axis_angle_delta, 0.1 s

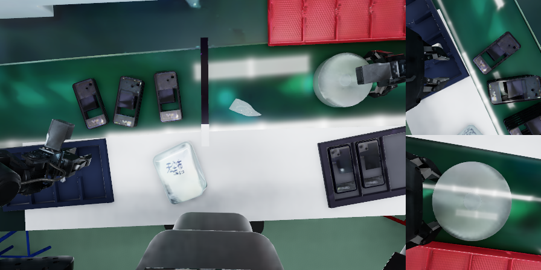R 389 -489 11, -2 11 -99, 98 17 0, 96. L 139 422 81, 3 -1 -100, -37 -93 0, 47. Camera 276 -8 861, -9 5 -99, 0 -100 -5

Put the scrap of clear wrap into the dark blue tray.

right position: -0.2 1.3 0.0; rotation: 0.98 -0.20 0.08 0.4; gripper: 9.6
left position: 1.3 -3.9 0.1; rotation: -0.07 -0.06 -1.00 5.9; gripper: 4.8
